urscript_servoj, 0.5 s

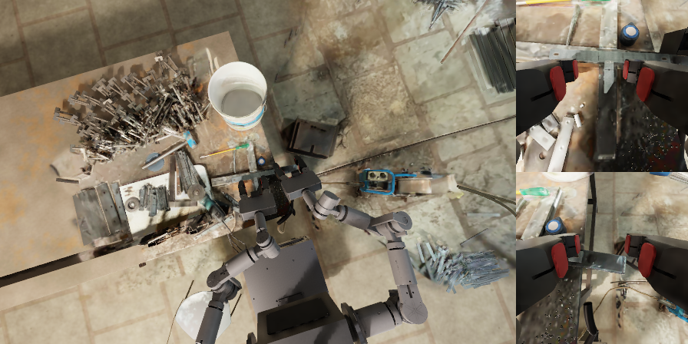R joints -19 77 22 -71 38 75 52, 702 -203 26, 62 3 -79, 3 -100 -2, 106. L joints -139 -115 164 -54 -7 79 -72, 658 11 11, 58 -7 -81, -12 -99 0, 106. Camera 576 4 1420, 9 -3 -100, -30 -96 0
servoj([-0.3278, 1.3432, 0.3812, -1.2430, 0.6569, 1.3008, 0.9068]) # right
rq_move(0) # right
servoj([-2.4215, -2.0135, 2.8612, -0.9439, -0.1173, 1.3718, -1.2529]) # left
rq_move(0) # left

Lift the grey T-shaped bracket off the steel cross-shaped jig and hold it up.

servoj([-0.3032, 1.3289, 0.3850, -1.2573, 0.6857, 1.3304, 0.8790]) # right
servoj([-2.4697, -2.0071, 2.7793, -0.9933, -0.1672, 1.4562, -1.1788]) # left
